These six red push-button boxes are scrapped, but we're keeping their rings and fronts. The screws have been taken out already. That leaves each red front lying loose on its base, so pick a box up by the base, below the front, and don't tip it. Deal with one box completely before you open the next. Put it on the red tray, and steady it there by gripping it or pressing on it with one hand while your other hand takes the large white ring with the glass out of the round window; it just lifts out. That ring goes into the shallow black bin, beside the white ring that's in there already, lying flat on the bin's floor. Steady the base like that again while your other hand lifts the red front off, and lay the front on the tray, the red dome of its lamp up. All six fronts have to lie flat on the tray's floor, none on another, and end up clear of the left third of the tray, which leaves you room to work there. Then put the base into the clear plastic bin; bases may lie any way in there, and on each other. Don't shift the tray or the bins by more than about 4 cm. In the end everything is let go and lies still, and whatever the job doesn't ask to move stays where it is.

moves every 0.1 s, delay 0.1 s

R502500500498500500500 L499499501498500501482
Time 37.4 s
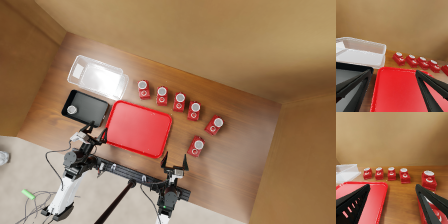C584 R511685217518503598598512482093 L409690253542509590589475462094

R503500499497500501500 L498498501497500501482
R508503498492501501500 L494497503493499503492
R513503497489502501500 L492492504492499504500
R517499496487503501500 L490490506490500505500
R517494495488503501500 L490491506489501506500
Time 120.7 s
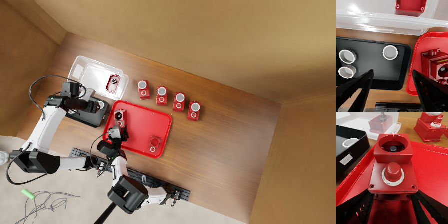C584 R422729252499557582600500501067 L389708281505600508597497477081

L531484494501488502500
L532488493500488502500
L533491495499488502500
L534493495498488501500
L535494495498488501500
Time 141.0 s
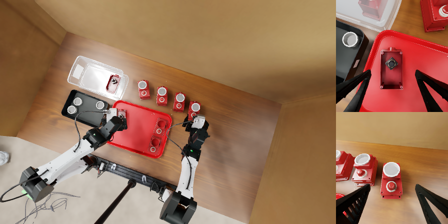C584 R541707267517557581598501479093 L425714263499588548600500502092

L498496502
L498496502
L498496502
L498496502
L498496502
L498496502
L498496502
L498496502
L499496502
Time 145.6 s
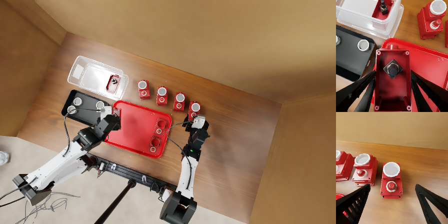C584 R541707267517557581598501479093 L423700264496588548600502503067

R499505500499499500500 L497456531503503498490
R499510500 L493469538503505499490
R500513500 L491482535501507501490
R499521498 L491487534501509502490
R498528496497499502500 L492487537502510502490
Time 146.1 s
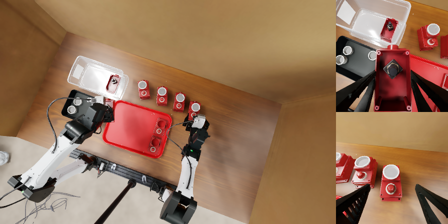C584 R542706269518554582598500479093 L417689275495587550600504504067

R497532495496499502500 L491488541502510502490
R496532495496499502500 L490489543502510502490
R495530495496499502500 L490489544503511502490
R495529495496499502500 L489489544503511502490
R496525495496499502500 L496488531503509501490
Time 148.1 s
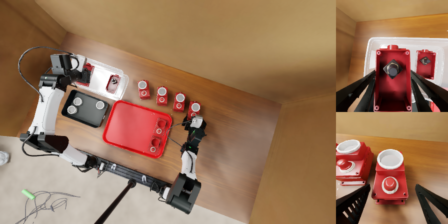C584 R542722269518555582598500479093 L381689328489586550595525479067

R496518494497499501500 L476498527502509502490
R496519494497499501500 L482511521502508501490
R496519494496499502500 L490522516501507500490
R496519494496499502500 L494531513500507499490
R496517494496499502500 L499530507498506498490
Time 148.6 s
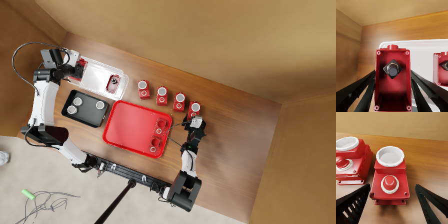C584 R542724269518554582598500479093 L370693336488584552592529474067

R496517494496498501500 L502537503497505498490
R496518494497498501500 L505539503499504498490
R495518495497498501500 L507537502500503497490
R494518494496498502500 L507535499499502497490
R494516494496498502500 L506530500499502497490
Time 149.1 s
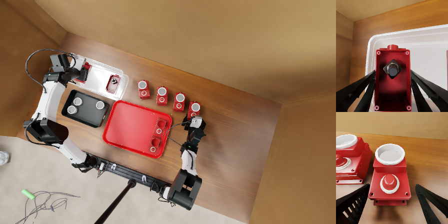C584 R542726269518554582598500479093 L368708337488585551591530471067

R495514494496498502500 L506526501499502497490
R494514494497498502500 L506523502499502497490
R494514495497498502500 L506520502500502497490
R494514494496498502500 L506517502500502497490
R494514495496498502500 L506512501500502497490
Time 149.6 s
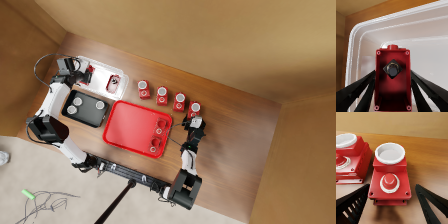C584 R542726269518554582598500479093 L369717337488585551591530471067

R495514495497498502500 L505510502500502497490
R495514495497498502500 L505511502500502497490
R494514495496498502500 L505512503500502497490
R494513495496498502500 L505514502500502497490
R495513495497498501500 L506513502500502497490
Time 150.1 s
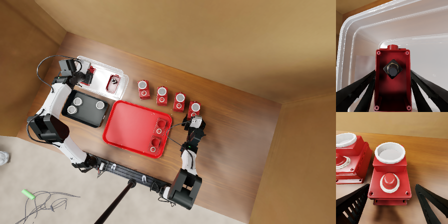C584 R542726269518554582598500479093 L369720337488585551591530471067

R495513495497498501500 L506509501500502497490
R495513495497498502500 L506506502500502497490
R495513495497498502500 L506504502500502497490
R495513495497498501500 L505504503500502497490
R494513495497498502500 L505504503500502497490
R494513495497498502500 L505503503500502497490
R495513495497498502500 L505503503501502497490
R495513495497498502500 L505503503501502497490
R494513495497498502500 L505503503500502497490
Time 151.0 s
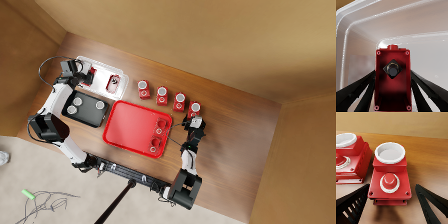C584 R542726269518554582598500479093 L369722336488586550591530471067

R494513495497498502500 L506503502500502497490
R494513495497498502500 L506502503500502497490
R495513495497498501500 L506503502500502497490
R495513495497498501500 L506503503500502497490
R495511495497498501500 L505503502500502497490
R496509496498498501500 L506502503500502497490
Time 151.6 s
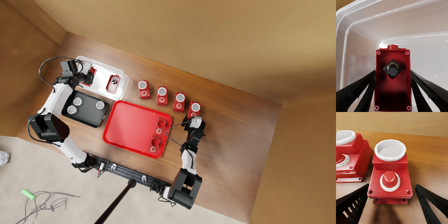C584 R542727268517555582598500479093 L369722336488585551591530471067

R496508496 L506502503500502497490
R495509497498498501500 L506502503500502497490
R496508497 L506502503500502497490
R496508497 L505502503500502497490
R496508497 L505502503500502497490
R496508497 L504502503
R496508497 L504501503
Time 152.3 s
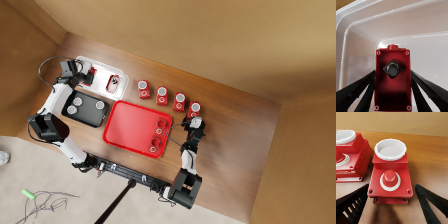C584 R542727268517555581598501479093 L369722336490586551591528471067

R496507497 L504501503
R497505498 L504501503
R498502499 L504501503
L504501503
L504501502
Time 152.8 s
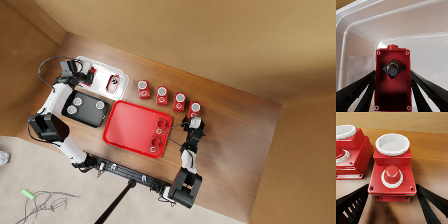C584 R541729268516557581598501480093 L369722337491586551591528470067

L503501501
L502501500
L502501500
R500501500499500500474 L502501500500500500514
R500500500500500500474 L502501500500500500512
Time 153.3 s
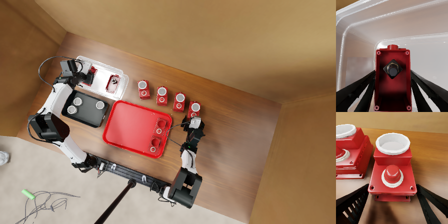C584 R541729267515557581598501481087 L369722337491586551591527470067

R501500500500500500487 L502501500500500500510
hold
hold
hold
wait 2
R500500500500501500460 L499491504502500501500
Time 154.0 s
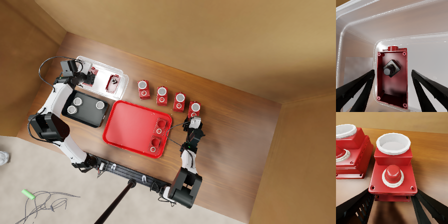C584 R541729267515557581598501481068 L369723337492586550591527470077

R500500500500500500460 L498484508504500501500
R503484505502501499460 L498469508505500501500
R505467510505501498460 L499457508507500501500
R505451510505500497460 L499452505506500501500
R505436510506501497490 L499446504506500501500
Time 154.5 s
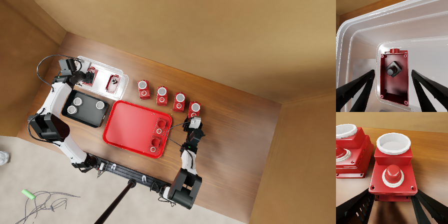C584 R540728267515559580598501481067 L369720338492586551591527470077

R506420512508501496490 L499438505507500501500
R508426517511501495490 L499443506509500501500
R509419518513501494490 L498441505509500501500
R498423514510502495490 L500441501507500501500
R486419510509503496490 L501437499507500501500
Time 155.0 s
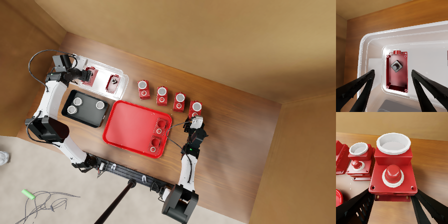C584 R540715265514561578598502481067 L369710338492586550592526470077

R490427514512503495490 L501444501508500501500
R484443511511502496490 L505448499508499501500
R478463504508502497490 L509452495507499502500
R467474498505501499490 L511453492507498502500
R474478496505502499490 L508455494507497502500
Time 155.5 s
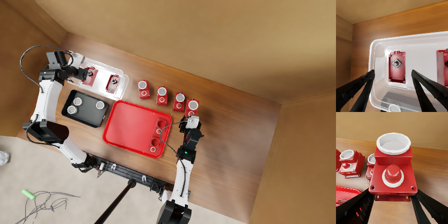C584 R531703266514559579598500483067 L371701336492586550591526469077

R474481496505503499490 L507461488505495501500
R472482496506503499490 L507468482502494500500
R468480497507502499490 L508472480501494500500
R465478498507502499490 L511475477500493499500
R465477498507503499490 L512478474500492499500
